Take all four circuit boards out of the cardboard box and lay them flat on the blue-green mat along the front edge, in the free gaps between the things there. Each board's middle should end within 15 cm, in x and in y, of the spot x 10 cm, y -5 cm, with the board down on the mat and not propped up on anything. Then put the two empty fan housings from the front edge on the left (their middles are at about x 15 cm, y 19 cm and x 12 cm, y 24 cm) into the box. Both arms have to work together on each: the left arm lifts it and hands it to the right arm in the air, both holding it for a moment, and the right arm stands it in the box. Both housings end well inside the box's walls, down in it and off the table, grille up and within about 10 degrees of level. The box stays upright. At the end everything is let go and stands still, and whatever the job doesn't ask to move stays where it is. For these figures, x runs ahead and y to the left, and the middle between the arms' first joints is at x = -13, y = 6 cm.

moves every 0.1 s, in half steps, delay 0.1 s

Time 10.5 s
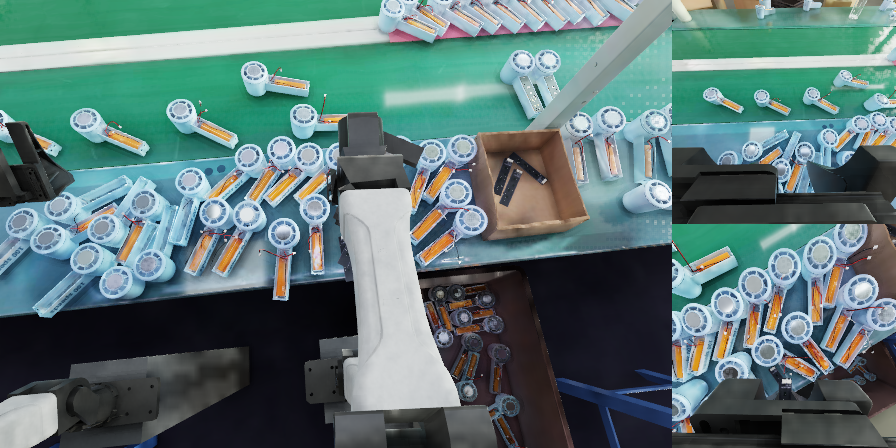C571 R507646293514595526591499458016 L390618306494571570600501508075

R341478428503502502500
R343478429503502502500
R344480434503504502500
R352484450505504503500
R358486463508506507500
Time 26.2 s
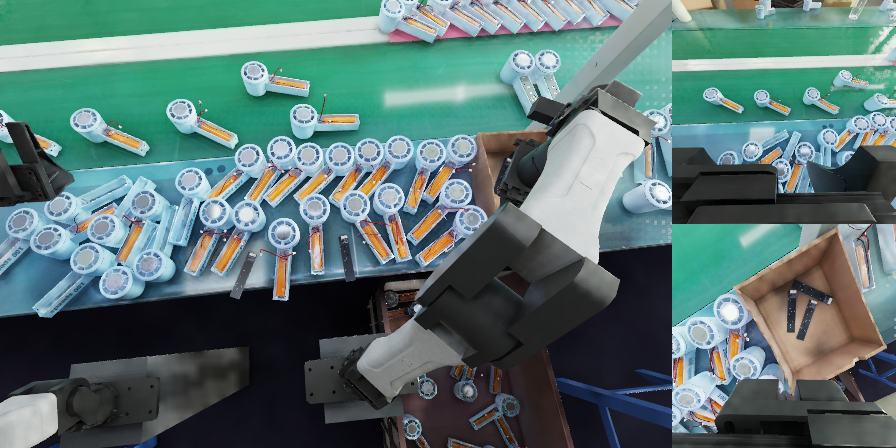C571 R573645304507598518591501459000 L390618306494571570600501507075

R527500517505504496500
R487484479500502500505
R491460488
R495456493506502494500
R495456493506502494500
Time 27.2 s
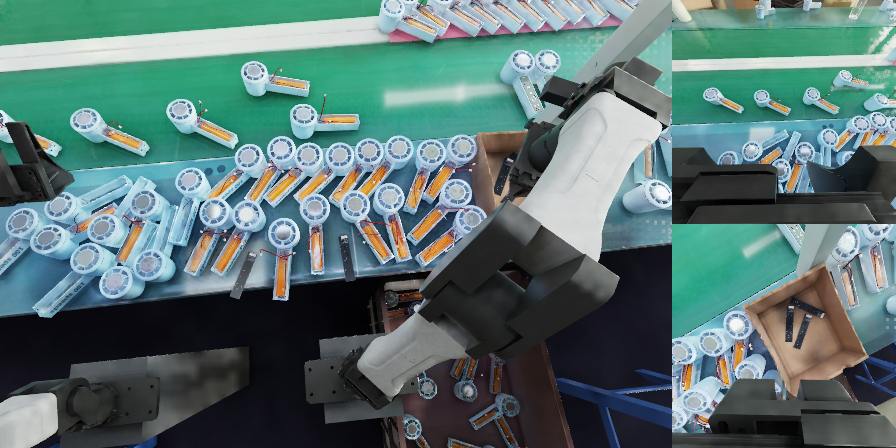C571 R579637311513596525591498459009 L390618306494571570600501507075

R561540609520504493512
R550580596519504495512
R542600581519504495500
R525596557515502494500
R515596543510502499500
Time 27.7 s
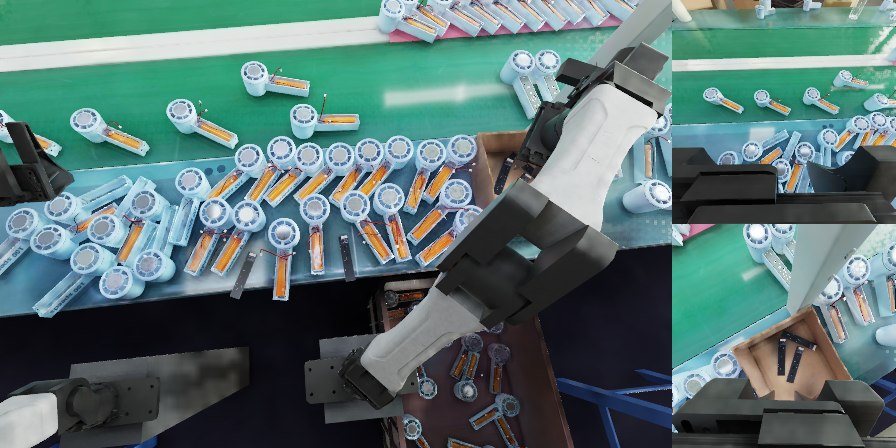C571 R589645324519592534590497457029 L390618306494571570600501507075

R510570535507502499500
R508544532507500499500
R505524528507500499500
R501520523
R497522517
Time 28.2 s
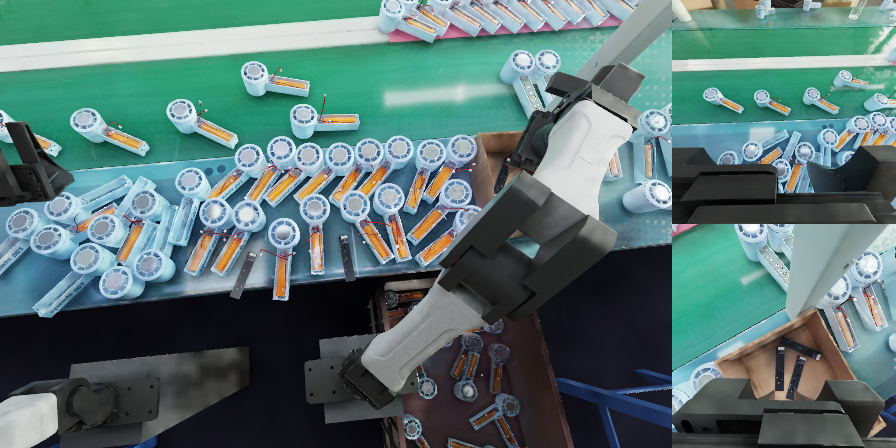C571 R591653327521591537590497457029 L390618306494571570600501507075

R495524513
R492524510
R492522507
R494514503
R499504502
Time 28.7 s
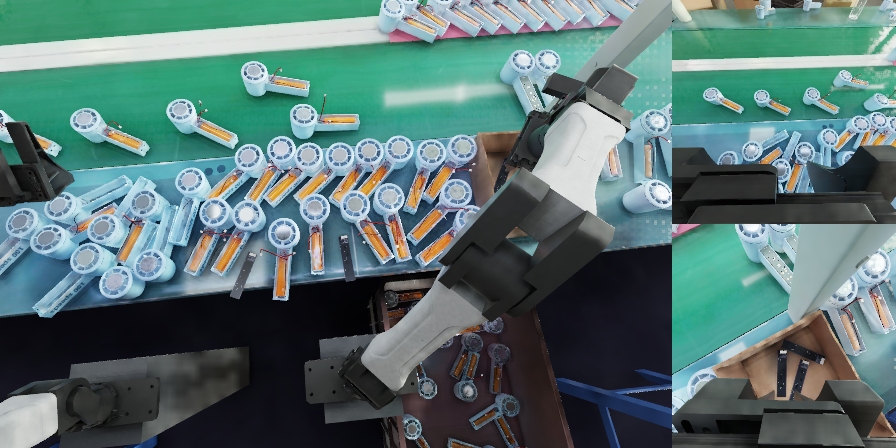C571 R591656329519591538590498457029 L390618306494571570600501507075

hold
R503496499
R503496499
R503496499
R503496499
R503496499
R503496499
R503496499
R503496499
R501496498
R501496498
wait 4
R502512505
R501530510497500501500
R503544511
R501554510
R500552509495500502500
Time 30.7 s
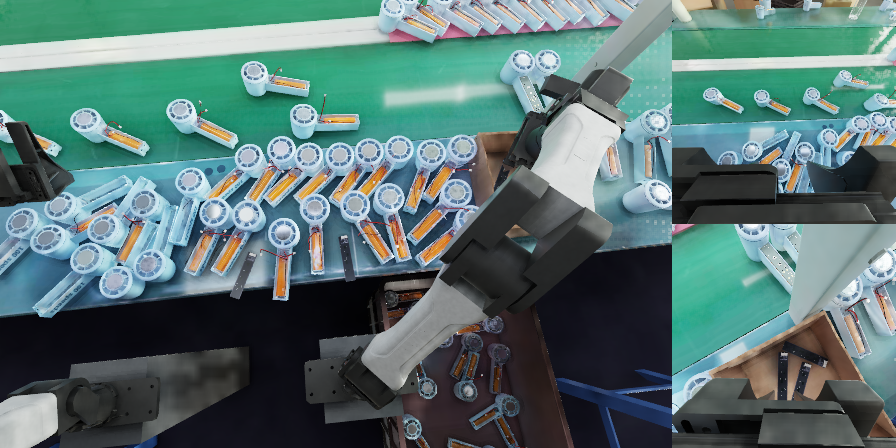C571 R591658330519590538590499457029 L390618306494571570600501507075

R497548505
R497544505
R496542503
R495536502
R496538500
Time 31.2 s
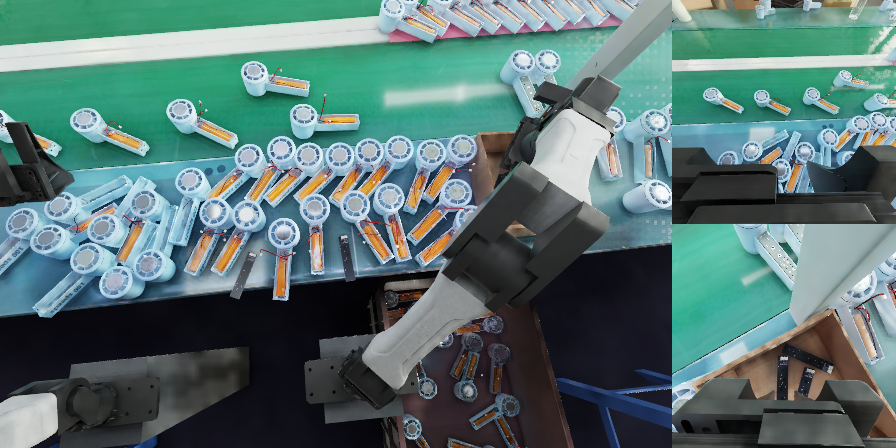C571 R592663331519591538590499457029 L390618306494571570600501507075

R496538500
R496542500
R494542499
R494536499
R494530499
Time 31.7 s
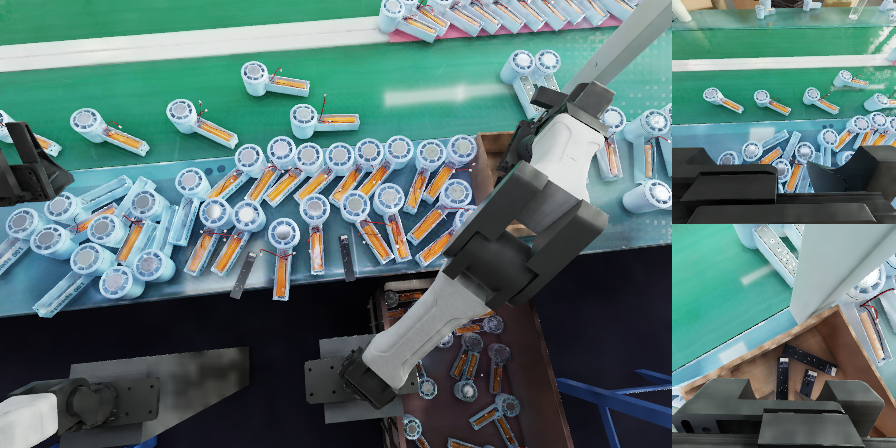C571 R592666331519591538590499457029 L390618306494571570600501507075

R494526499
R494524499
R492524498
R495522497
R496516495
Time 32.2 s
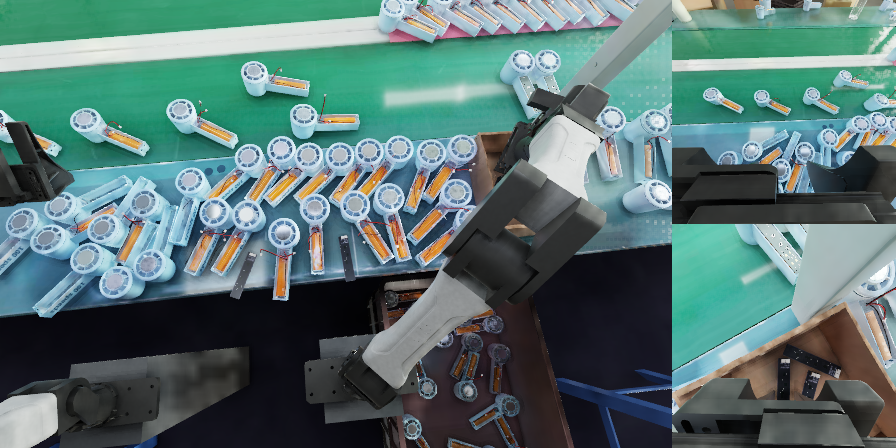C571 R591667332519591538591499458029 L390618306494571570600501507075

R499510497
R499510497
R499508497
R499510497
R499508497
R499508497
R499508497497500501495
R499508497497500501495
R499508497497500501495
R506508494497500501491
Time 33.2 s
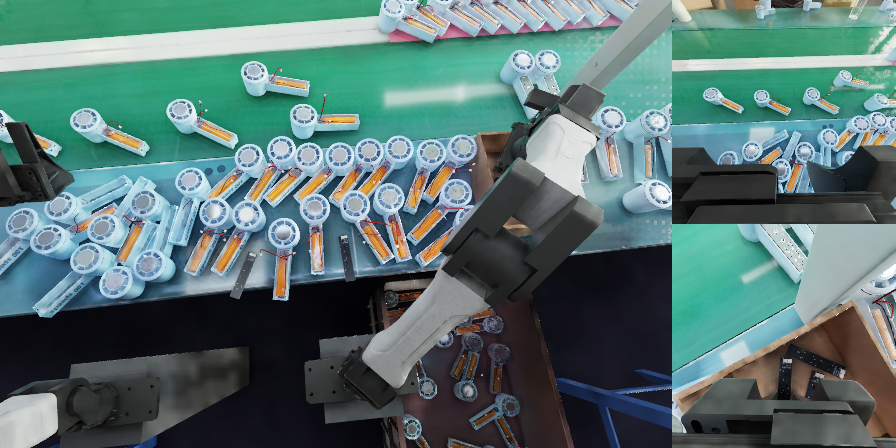C571 R590668332518591537590499457022 L390618306494571570600501507075

R506508494497500501495
R506508494497500501491
R507508492497500501492
R507508492497500501495
R507508492497500501495
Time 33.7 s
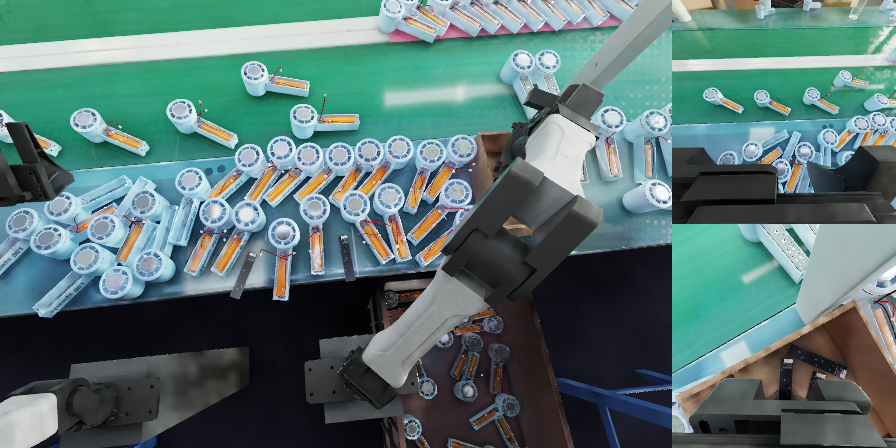C571 R590668332518591537590500457017 L390618306494571570600501507075

R507508492497500501505
R507508492
R508508493
R507508492
R507508492
R507508492
R507508492
R507508492
R509484489
R509460484
R508414473
R508366465
R495336460
R486316451505496496500
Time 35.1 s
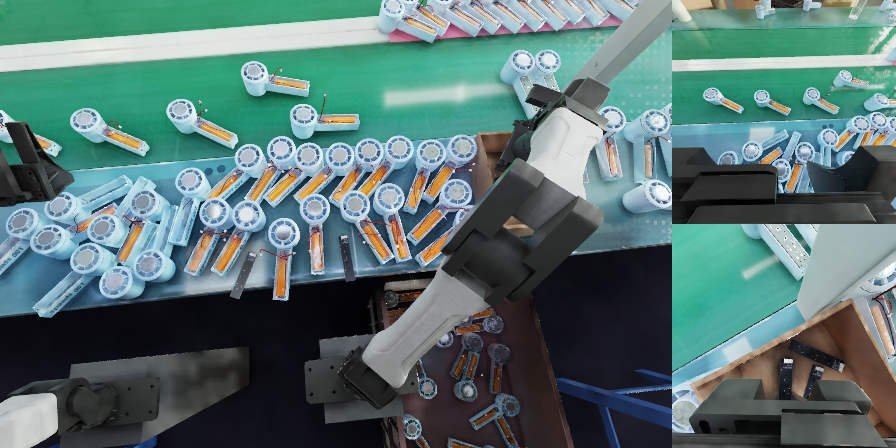C571 R589663331516593534590501457017 L390618306494571570600501507075

R445338430505494496500
R411358421507492495500
R374394414507488495500
R353428418507488495500
R347446433510486494500
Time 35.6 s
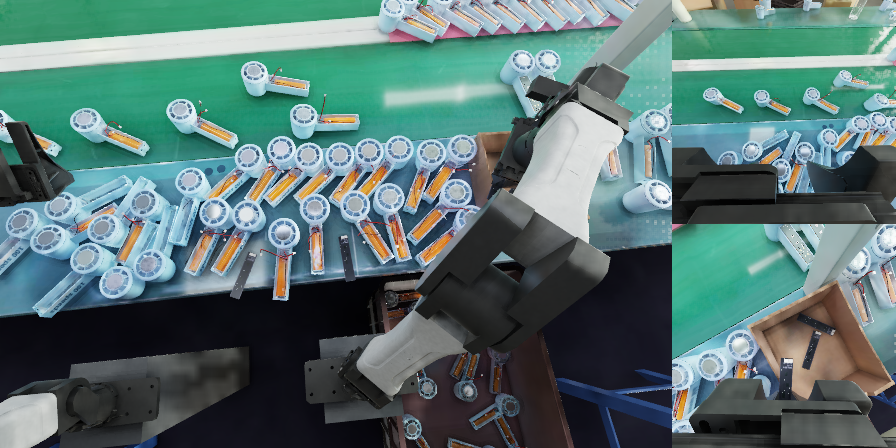C571 R574647317513594532592501460017 L390618306494571570600501507075

R355450444515488490500
R366448449520492488500
R368448450520496488500
R366452449521496491500
R364458448520498493500
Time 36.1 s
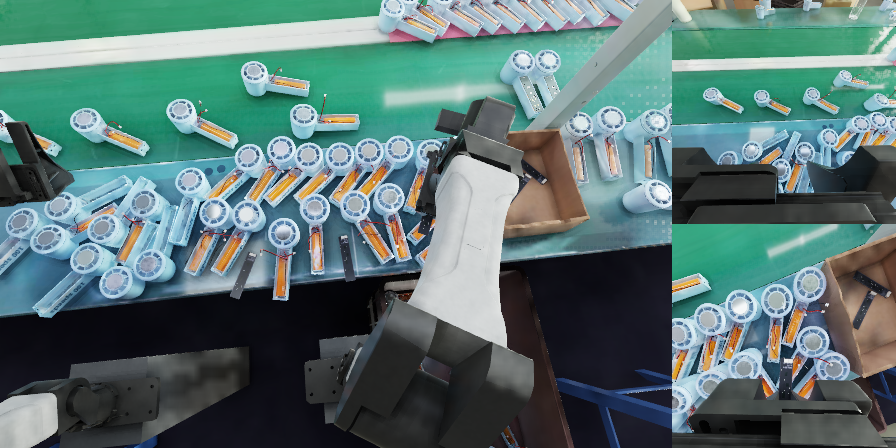C571 R539646302509594531596500472017 L390618306494571570600501507075

R363466442516500495500
R363468438515502497500
R362474430512504500500
R361478421507506499500
R363482417506508501500
